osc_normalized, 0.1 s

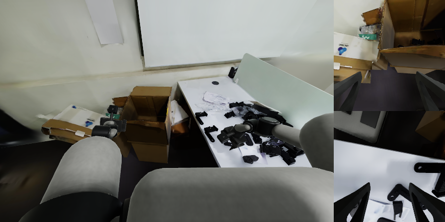R 403 -269 90, -5 17 -98, 93 37 1, 66. L 519 379 149, 75 12 -65, 0 -98 -19, 89. Base. Camera 60 65 702, 71 1 -71, 0 -100 -2

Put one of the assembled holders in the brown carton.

[0.000, 0.000, 0.000, 0.000, 0.000, 0.000, -0.50, 0.000, 0.000, 0.000, 0.000, 0.000, 0.000, -0.98, 0.029, 0.013, 0.000]
